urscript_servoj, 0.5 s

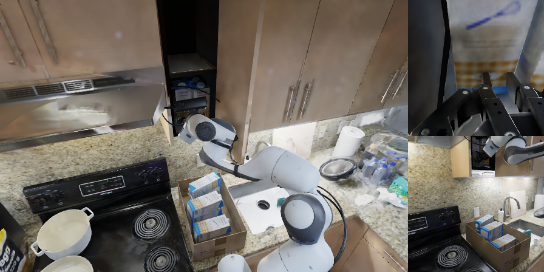R joints 91 -45 -68 -113 -94 147 -121, 697 61 644, 93 10 -36, 10 -99 1, 26. Camera -253 157 1198, 81 -15 -57, -18 -98 -1
servoj([1.5893, -0.7791, -1.1932, -1.9703, -1.6446, 2.5732, -2.1073])
rq_move(179)

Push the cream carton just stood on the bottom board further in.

servoj([1.6394, -0.7818, -1.2224, -1.9281, -1.6389, 2.5974, -2.1261])
rq_move(177)
